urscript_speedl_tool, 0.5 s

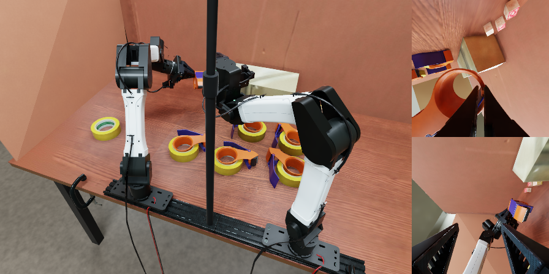R 29 385 777, -9 -5 99, 0 100 5, 69. L -56 541 1009, 86 42 27, -11 -38 92, 8. Camera 733, 0 67 74, 100 0 0

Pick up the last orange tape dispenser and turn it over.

speedl(in_tool([-0.033, 0.038, 0.023, 0.19, 0.08, 0.21]), a=5) # right
rq_move(77) # right
speedl(in_tool([-0.117, -0.098, 0.031, 0.49, 0.11, -0.46]), a=5) # left
rq_move(255) # left
